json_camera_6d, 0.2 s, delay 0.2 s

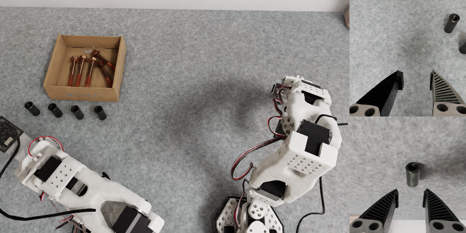R 231 -52 596, 23 -6 97, -94 -29 20, 29. L -250 63 511, -59 -2 81, 52 -77 37, 30. Camera 566, -2 -44 -90
{"right": {"position": [0.231, -0.052, 0.596], "rotation": [-0.266, 0.956, 0.124, -0.937, -0.287, 0.199], "gripper": 0.029}, "left": {"position": [-0.250, 0.063, 0.511], "rotation": [-0.612, -0.640, -0.465, 0.524, -0.769, 0.367], "gripper": 0.030}}

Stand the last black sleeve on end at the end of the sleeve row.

{"right": {"position": [0.233, -0.048, 0.612], "rotation": [-0.253, 0.961, 0.115, -0.941, -0.272, 0.200], "gripper": 0.028}, "left": {"position": [-0.249, 0.065, 0.512], "rotation": [-0.612, -0.641, -0.464, 0.525, -0.768, 0.368], "gripper": 0.030}}
